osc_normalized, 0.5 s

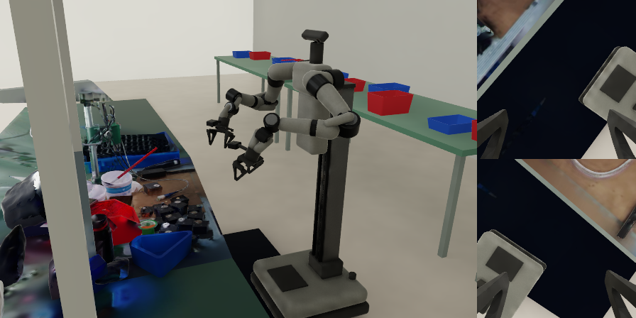R 438 -194 159, 34 25 -91, 57 -82 -1, 89. L 458 211 157, 24 -34 -91, -82 -58 0, 89. Base. Camera 1026 1722 814, -32 -88 -34, -94 34 0

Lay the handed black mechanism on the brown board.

[0.000, 0.000, 0.000, 0.000, 0.000, 0.000, -0.98, 0.000, 0.000, 0.000, 0.000, 0.000, 0.000, -0.98, 0.153, 0.000, 0.000]
